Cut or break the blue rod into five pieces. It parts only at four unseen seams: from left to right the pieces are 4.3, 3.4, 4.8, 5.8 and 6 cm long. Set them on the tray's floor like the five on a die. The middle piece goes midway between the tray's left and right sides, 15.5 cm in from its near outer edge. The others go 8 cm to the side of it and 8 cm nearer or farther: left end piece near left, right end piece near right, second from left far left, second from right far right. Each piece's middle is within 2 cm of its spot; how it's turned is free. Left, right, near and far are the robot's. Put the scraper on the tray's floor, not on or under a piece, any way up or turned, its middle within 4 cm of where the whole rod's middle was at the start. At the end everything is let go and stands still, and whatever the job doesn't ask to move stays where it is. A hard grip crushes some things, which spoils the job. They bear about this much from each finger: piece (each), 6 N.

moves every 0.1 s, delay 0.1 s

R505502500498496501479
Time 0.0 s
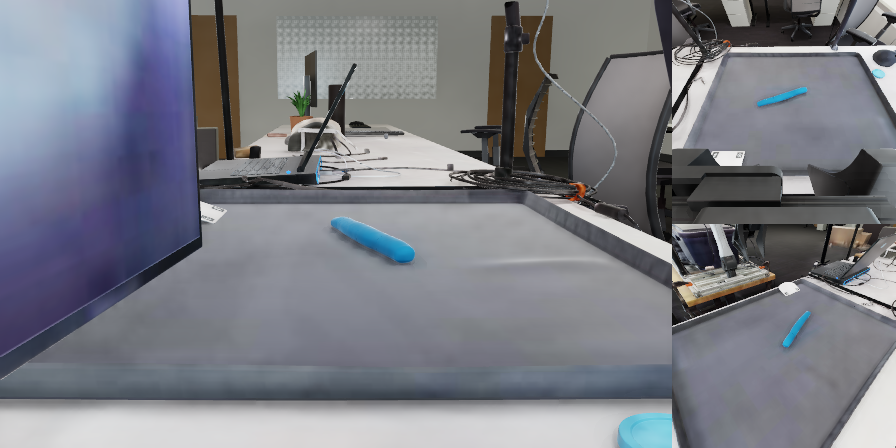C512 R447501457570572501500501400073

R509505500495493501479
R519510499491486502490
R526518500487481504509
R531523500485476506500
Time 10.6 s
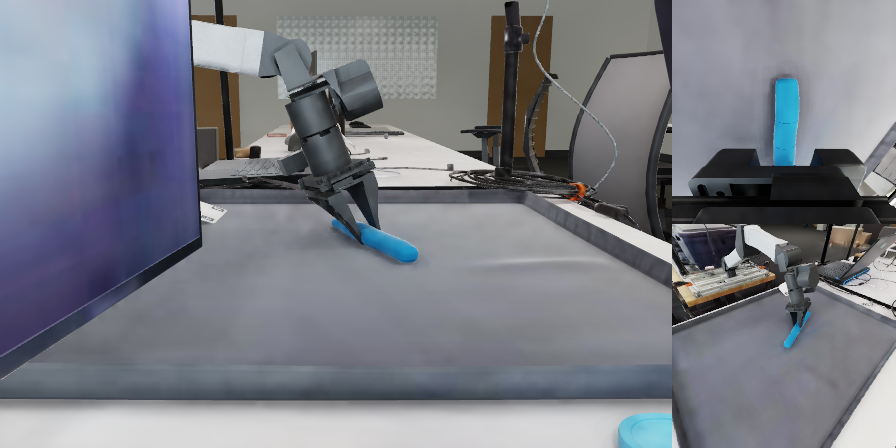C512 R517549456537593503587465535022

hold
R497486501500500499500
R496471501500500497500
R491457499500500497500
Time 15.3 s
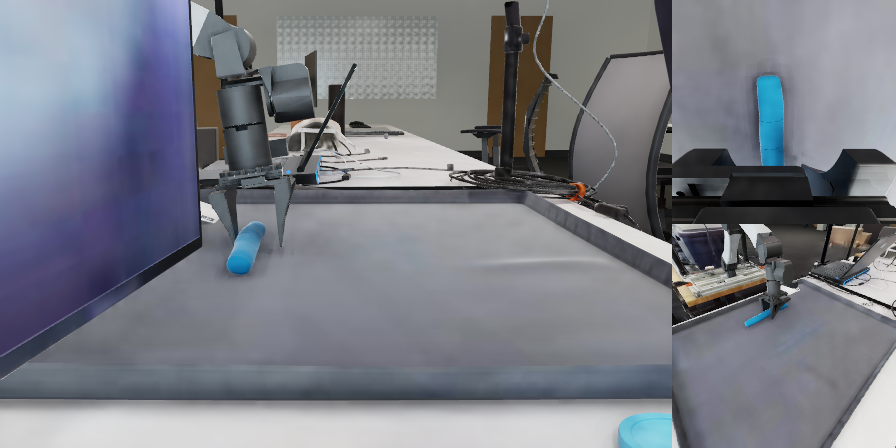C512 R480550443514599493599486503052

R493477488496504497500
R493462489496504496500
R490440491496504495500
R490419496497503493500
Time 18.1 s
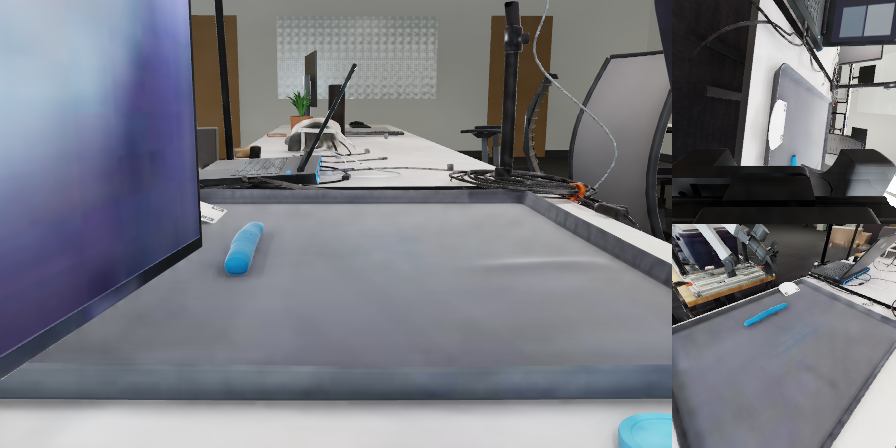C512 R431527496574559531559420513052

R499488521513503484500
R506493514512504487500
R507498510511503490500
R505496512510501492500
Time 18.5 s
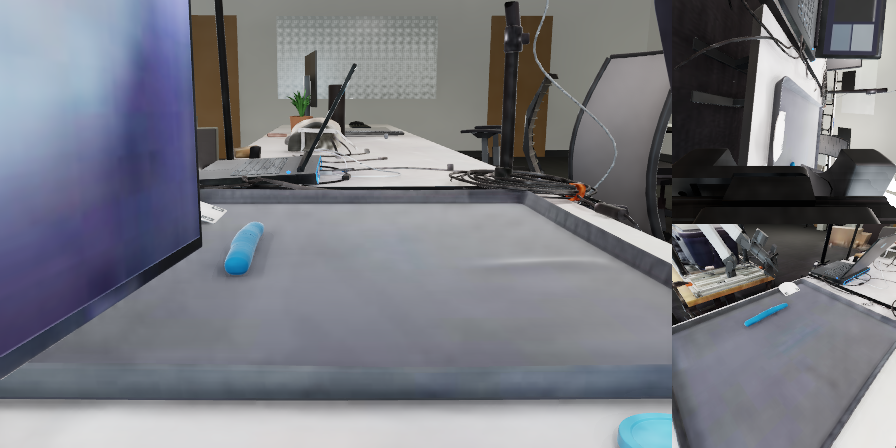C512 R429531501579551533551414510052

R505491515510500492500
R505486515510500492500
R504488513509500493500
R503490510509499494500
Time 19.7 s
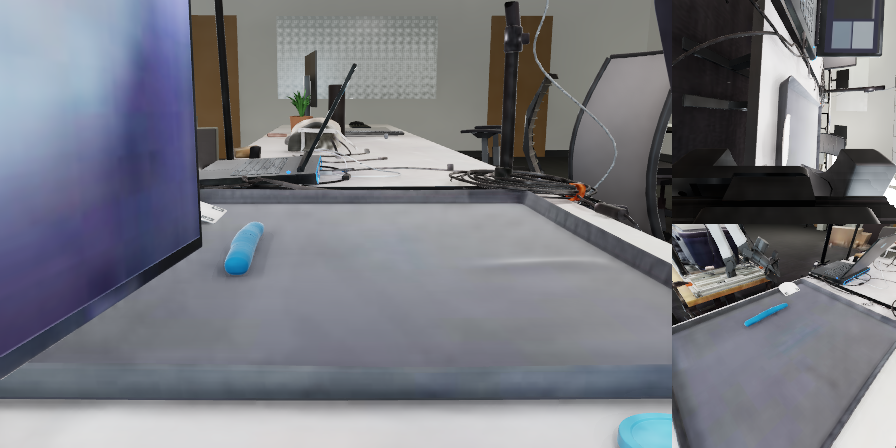C512 R431537503582546534547412506052

R501487508505499496500
R501488507505499497500
R500490506504499498500
R500492504503500498500
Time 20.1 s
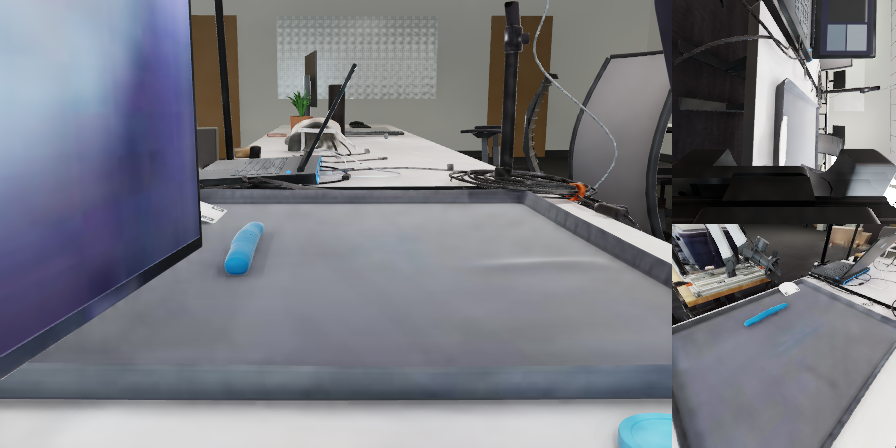C512 R431535504582544535546411504052

R500494503
R501497502
R501498500
hold
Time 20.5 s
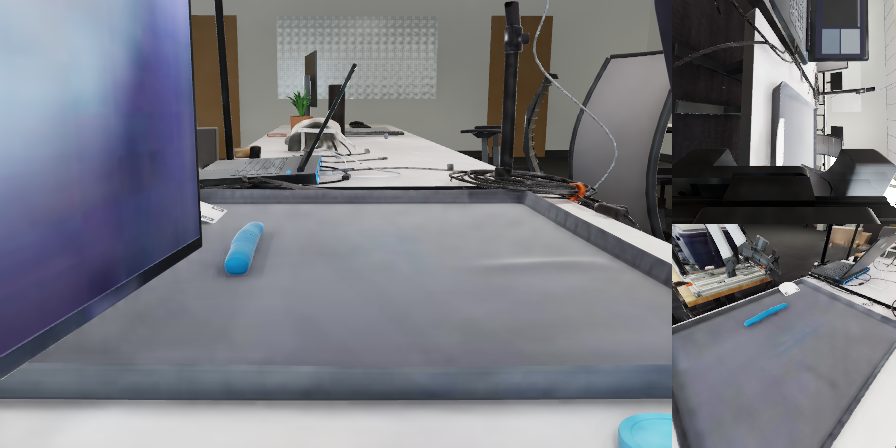C512 R431534505583542537544410503052

hold
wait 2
R503501502
R505503503
R509506505
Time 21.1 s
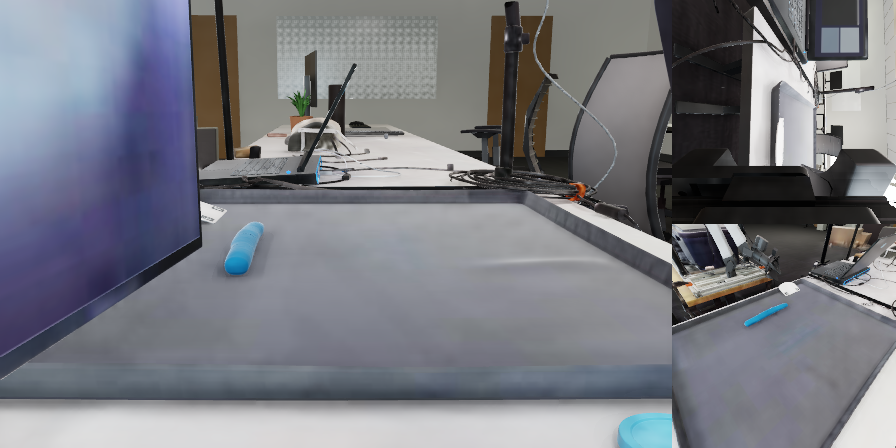C512 R431534504583542536544410502052

R512510506
R514511508
R517508509
R513504509
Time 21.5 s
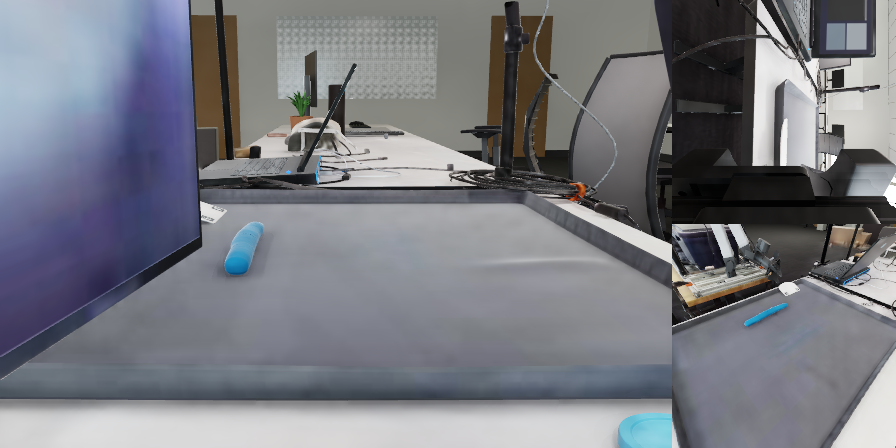C512 R432537505583543535545411503052

R512502509501497499500
R511503509501497499500
R512506508500497499500
R511507508499497500500
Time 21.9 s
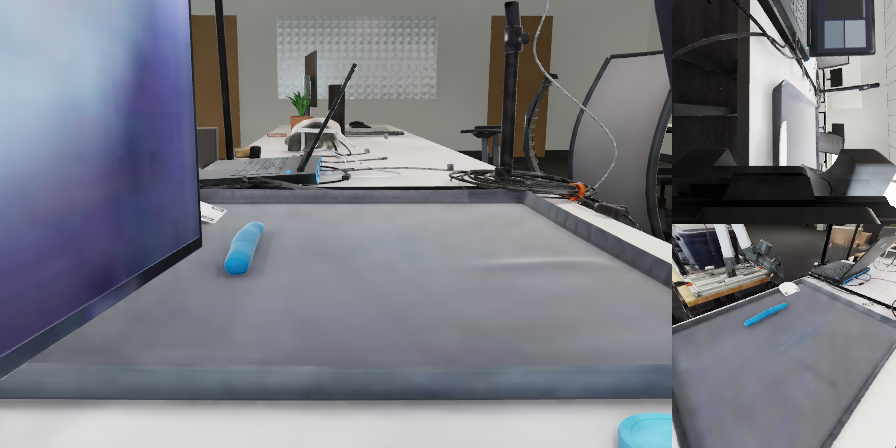C512 R436538507584542535545411500052

R511506508498497500500
R511504508499497499500
R509505507498497499500
R507506504498497500500
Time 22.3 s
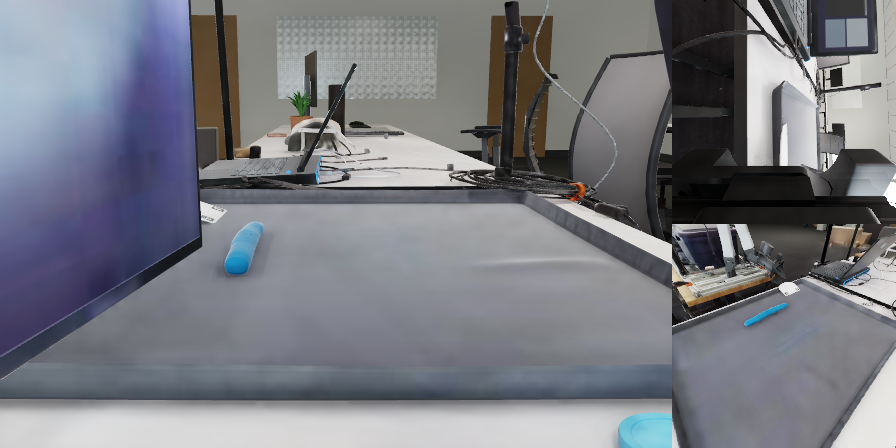C512 R438540508584541536545411499052

R506505504498497500500
R506503503498497500500
R505503503497497500500
R504504503497497500500
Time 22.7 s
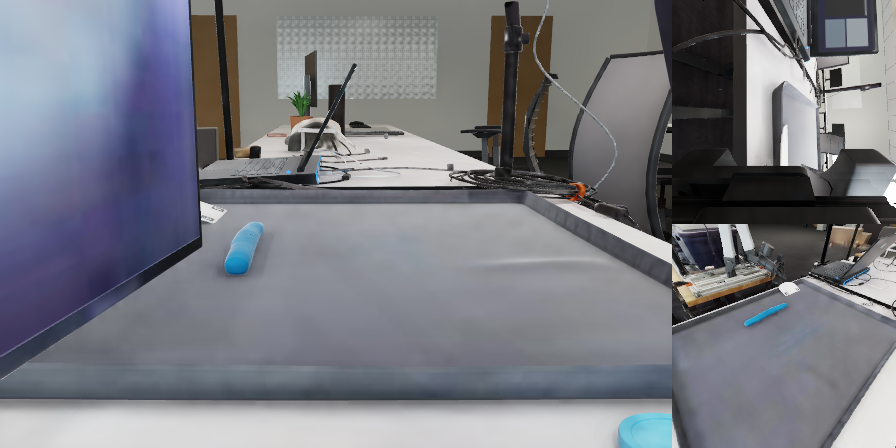C512 R438540508584541536544410499052

R504504503497497500500
R504504503497497500500
R503503502497497500500
R502502501
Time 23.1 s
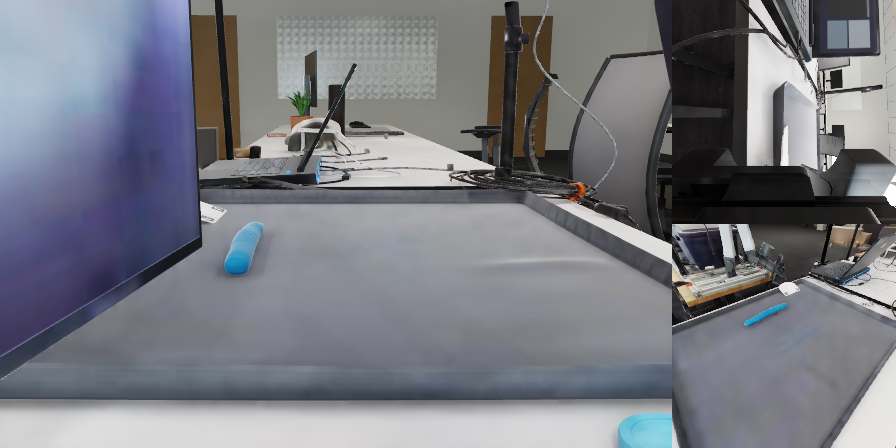C512 R439541509583542536544410501052

hold
hold
hold
hold
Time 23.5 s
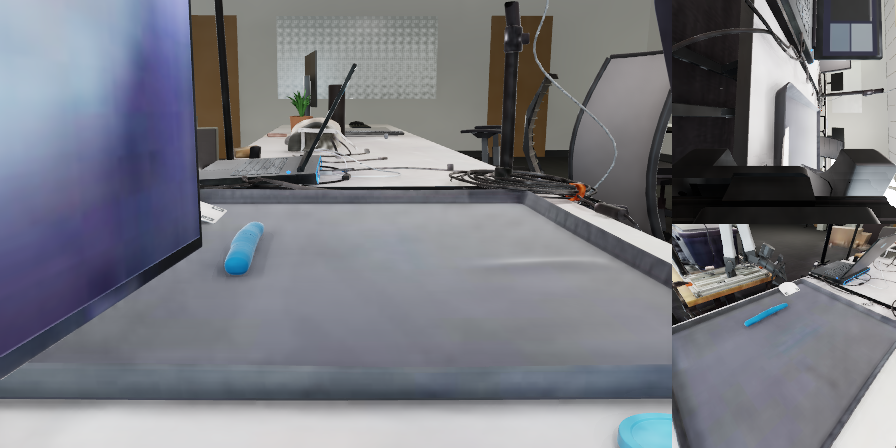C512 R439541509583542538544410503052

hold
R500500499501501500460
R500500500501501501460
R500500500500501501462
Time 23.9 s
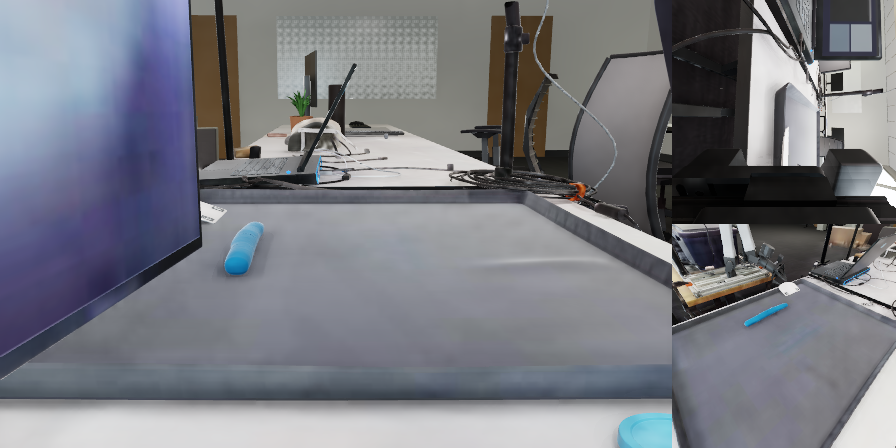C512 R439541509583542538544410503028

R500500499500501501484
R499502498
R498503497
R498503497
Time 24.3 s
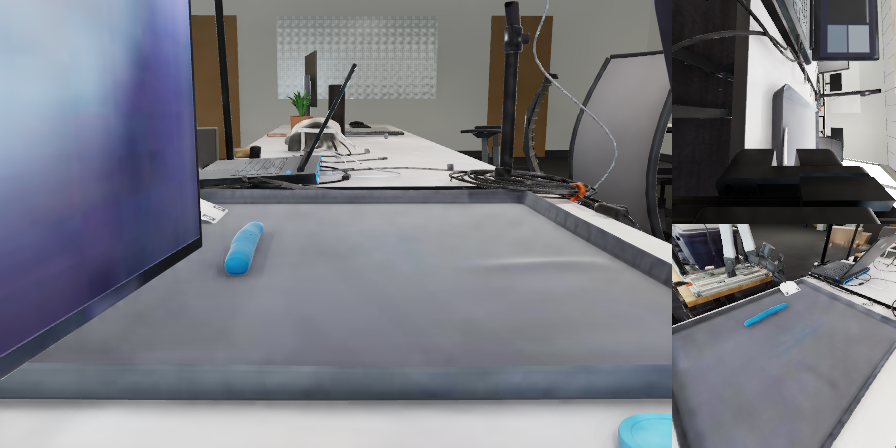C512 R440540510583541538544410502002

R499487498501501499499
R500471499502501497499
R500459498503501497499
R500454499502501498499
R502465496501504503499
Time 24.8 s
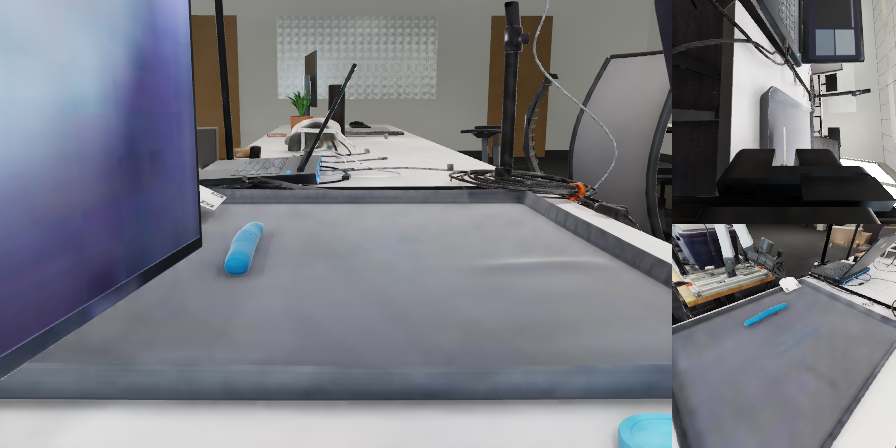C512 R440531510584537539541409499002

R503480492500507508499
R505498486501513514499
R507508481503517518499
R509507478506520518499
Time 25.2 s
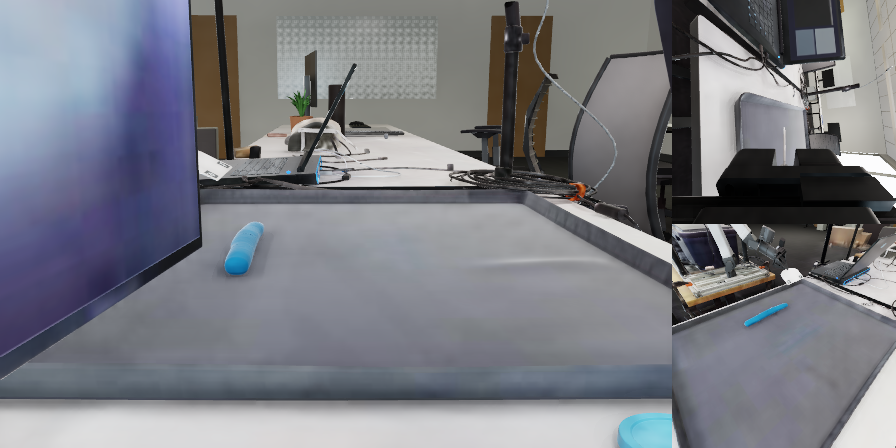C512 R442521511585537538543410493002

R511503478509522517499
R512501478511522517499
R512502478511523517499
R512504478511523517499
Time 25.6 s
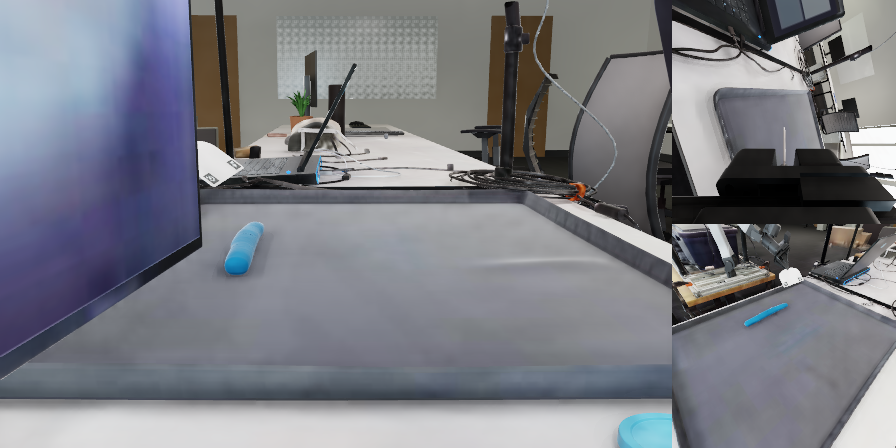C512 R448519504585548524553420472002

R511505479511522517499
R510505478512522517499
R511504478512521517499
R511504479513521517499
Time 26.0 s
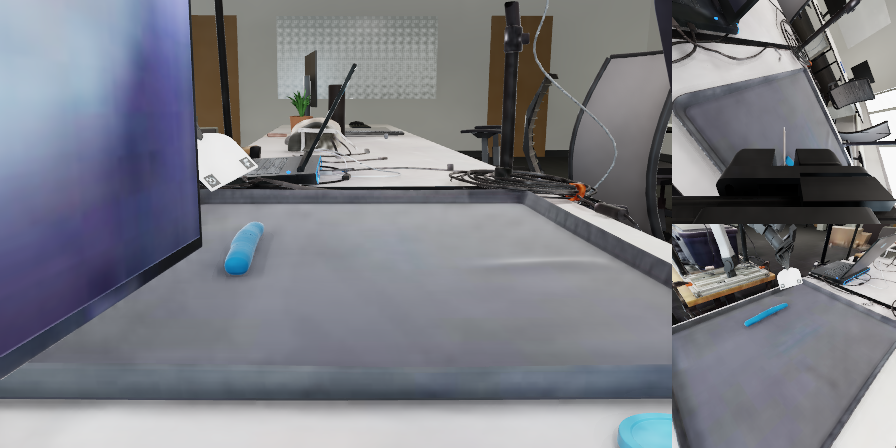C512 R454517497582556511553432450002

R511504481514520518499
R510505482514519518499
R509506482514519518499
R509507481514519518499
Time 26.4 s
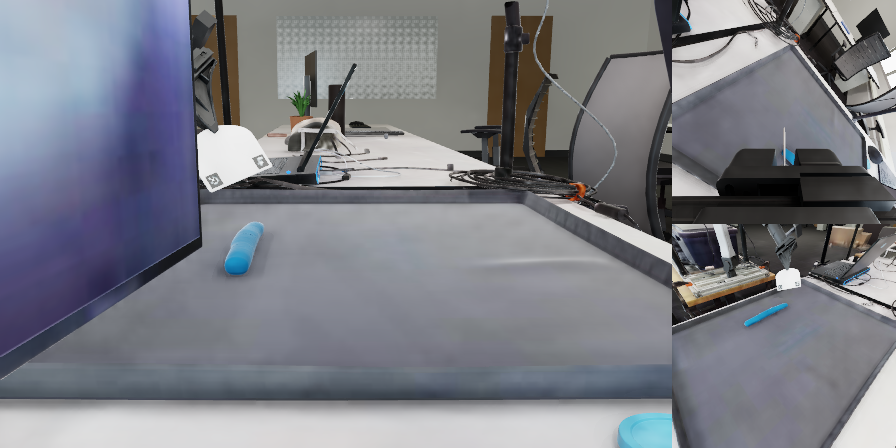C512 R460515490576566501547447430001

R509507481515519518499
R509507480515519518499
R508506481515519518499
R508507481515519518499
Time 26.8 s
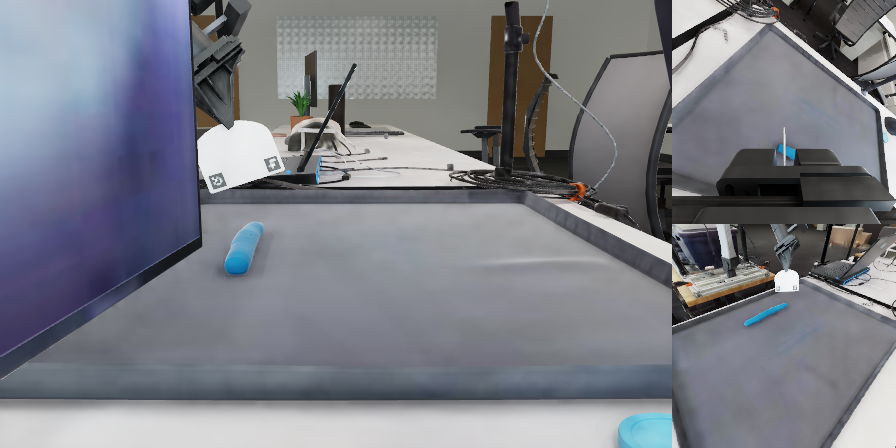C512 R466513482566575496536464414001

R507507481516519518499
R507508480516519518499
R506509479516519518499
R505510481515519518499
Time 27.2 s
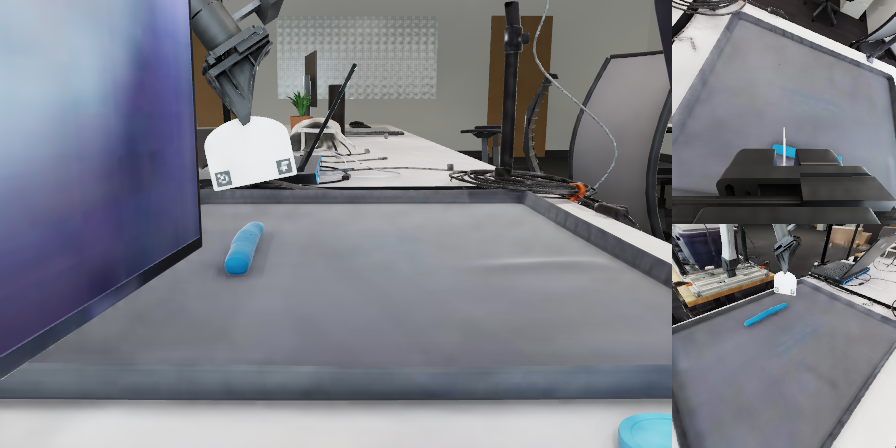C512 R472512473555583494520480404001

R502511484514517517499
R498511490512513515499
R493516496509509513499
R492519500507506511499
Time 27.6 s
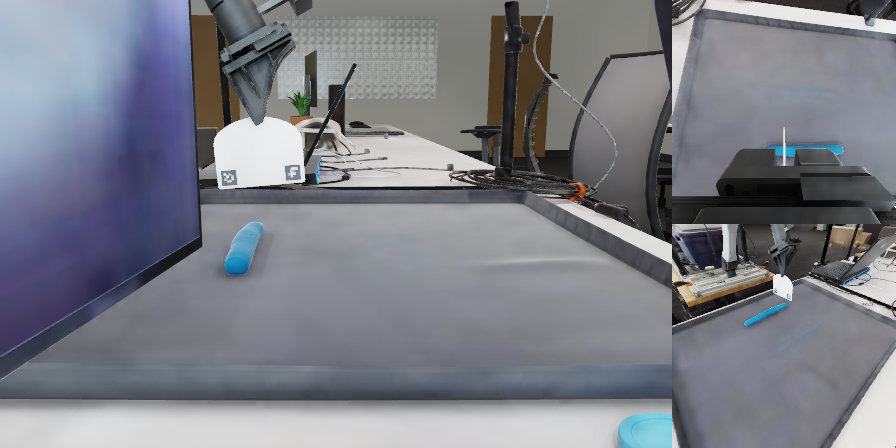C512 R476512466545589495503493400001

R494521503506504509499
R498520502505503506499
R500515501504502504499
R500514502503501503499
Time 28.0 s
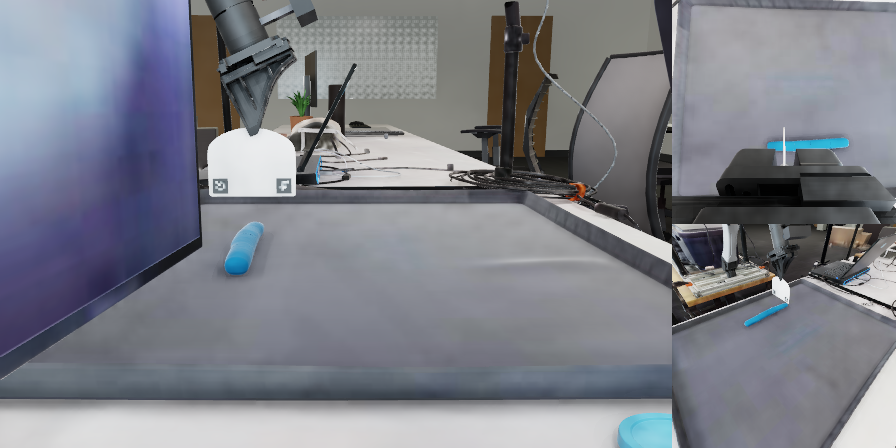C512 R474516466539592497499497400001

R500516503502501503499
R500519503502500503499
R500521503501500503499
R501519503
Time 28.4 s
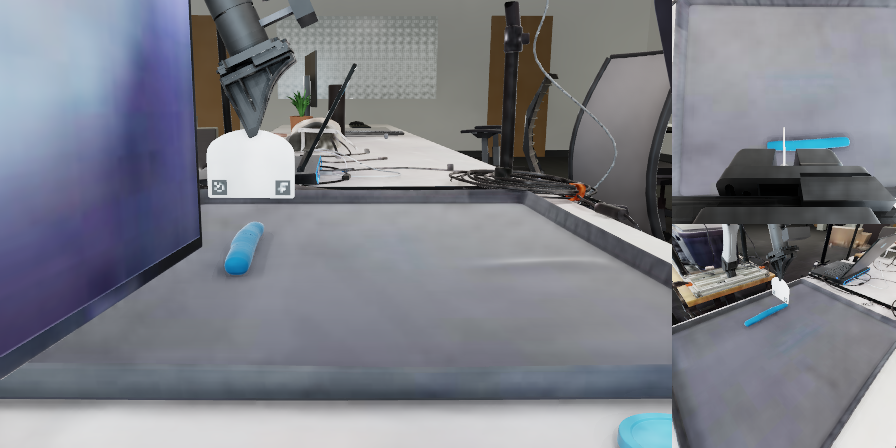C512 R473517466537593498499498400001

R504514503
R506511503
R505511503
R505511503
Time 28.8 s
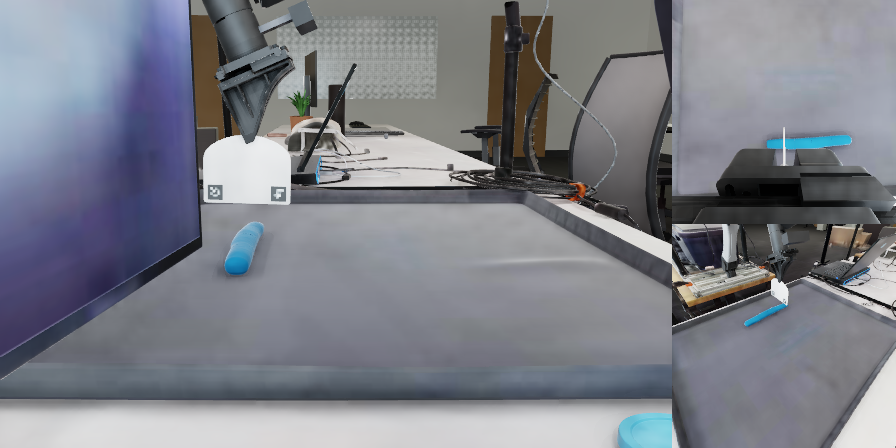C512 R473518466536593497499498400001

R504511503
R503509503
R502506502
R501503502
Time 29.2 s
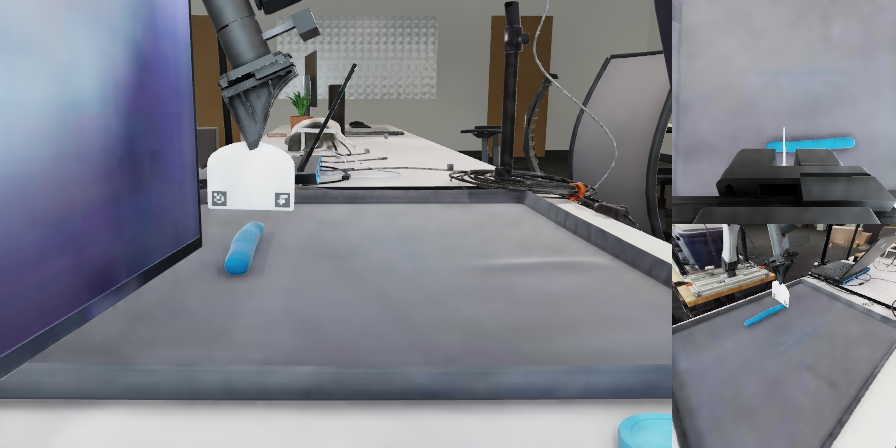C512 R474521466536593498499498400001

hold
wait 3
R499502501
R499505503
R499506503
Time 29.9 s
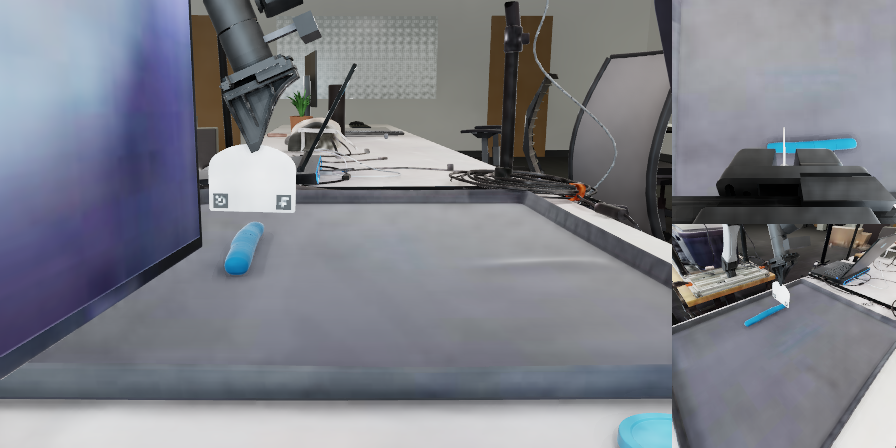C512 R474522466536593498498499400001

R500503502
R501499501
R502498502
R501498502
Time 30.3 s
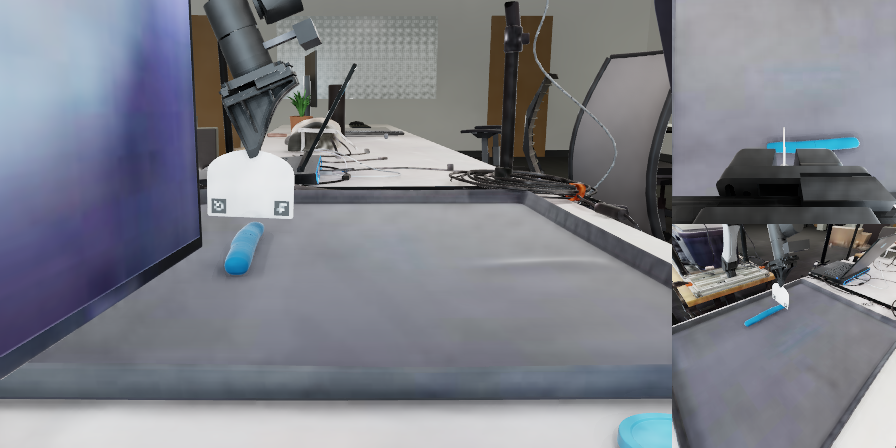C512 R474523466535594498498499400001

R501498501
R500498501
R500498501
R500498501
R500498501
R500498501
R500498501
hold
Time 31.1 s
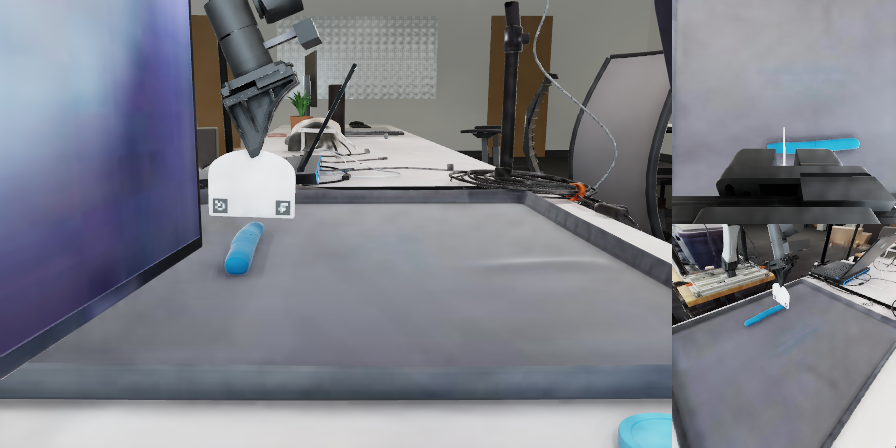C512 R474523466536593498498499400001

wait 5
R499502500500500499499
R499505500
R498512500500500497499
R498514500500500496499
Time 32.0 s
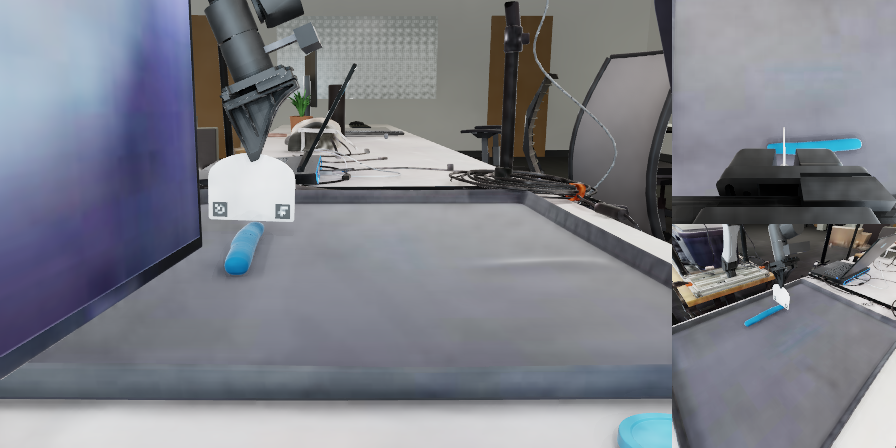C512 R474526467535594498498499400001

R499512500501500495499
R500511500501500496499
R501507500
R501504500
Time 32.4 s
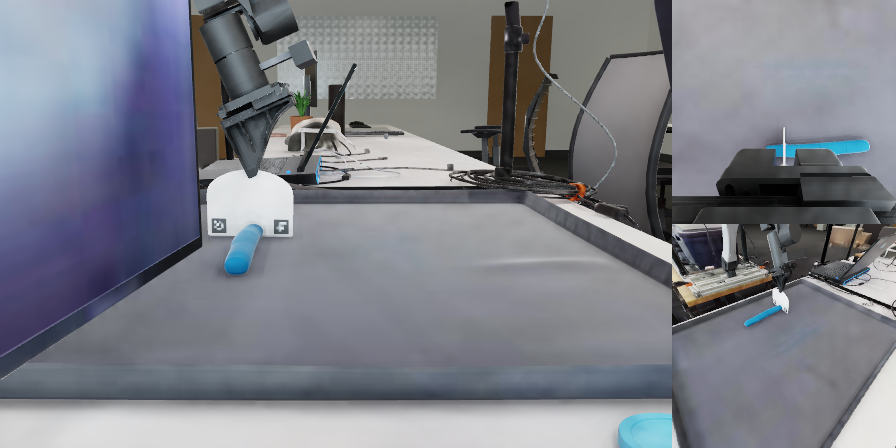C512 R473530467537593499498499400001

R501501500499501498499
hold
R500502505492500499499
R500503509485500500499
